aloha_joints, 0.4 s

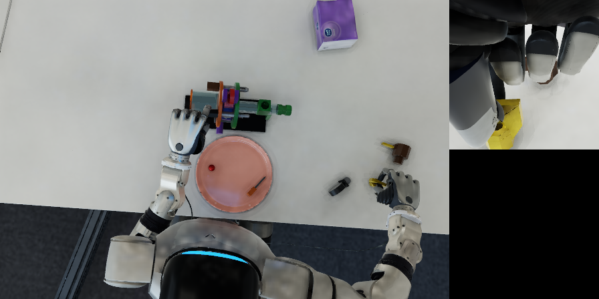R joints 19 -69 7 33 -13 -22 -3, 208 -383 32, 9 25 -96, -96 28 -2, 6, tips -8 -88 120, -11 -107 120, -1 -82 78, 13 -84 74, 29 -88 66. L joints 12 9 -25 -24 78 19 6, 301 48 129, 64 -58 -50, 66 8 75, 18, tips 22 76 131, 19 106 131, 20 80 83, 32 82 74, 44 86 63. Camera 132 -11 899, 12 2 -99, 13 -99 0
[0.211, 0.161, -0.444, -0.419, 1.364, 0.340, 0.105, 0.21, 0.022, 0.076, 0.131, 0.019, 0.106, 0.131, 0.020, 0.080, 0.083, 0.032, 0.082, 0.074, 0.044, 0.086, 0.063, 0.337, -1.212, 0.121, 0.578, -0.228, -0.388, -0.060, 0.07, -0.008, -0.088, 0.120, -0.011, -0.107, 0.120, -0.001, -0.082, 0.078, 0.013, -0.084, 0.074, 0.029, -0.088, 0.066]

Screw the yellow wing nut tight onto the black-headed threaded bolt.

[0.211, 0.161, -0.444, -0.419, 1.364, 0.340, 0.105, 0.00, 0.021, 0.075, 0.132, 0.019, 0.106, 0.131, 0.020, 0.080, 0.082, 0.032, 0.082, 0.074, 0.044, 0.086, 0.063, 0.406, -1.285, 0.047, 0.223, -0.112, -0.013, 0.052, 0.00, -0.008, -0.088, 0.120, -0.011, -0.107, 0.120, -0.001, -0.082, 0.078, 0.013, -0.084, 0.073, 0.029, -0.088, 0.066]
